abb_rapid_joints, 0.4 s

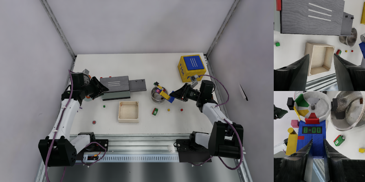R joints -8 69 30 4 -58 35, 274 -188 164, 55 78 -30, 18 -47 -87, 16. L joints 1 62 50 -35 24 -34, 282 226 199, 65 -40 -65, 18 -75 64, 45. Camera -177 15 966, 51 2 -86, 0 -100 -2
T_ROB_R: MoveAbsJ [-8.1,68.7,29.6,4.1,-57.5,35.3], vmax, fine, tool0;
T_ROB_R: g_MoveTo 15.9;
T_ROB_L: MoveAbsJ [0.9,62.0,50.5,-34.8,24.0,-34.1], vmax, fine, tool0;
T_ROB_L: g_MoveTo 45.3;

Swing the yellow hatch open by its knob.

T_ROB_R: MoveAbsJ [4.9,54.6,33.0,-0.3,-28.1,13.8], vmax, fine, tool0;
T_ROB_R: g_MoveTo 0.0;
T_ROB_L: MoveAbsJ [-17.2,68.4,41.2,7.1,34.1,-66.4], vmax, fine, tool0;
T_ROB_L: g_MoveTo 51.8;
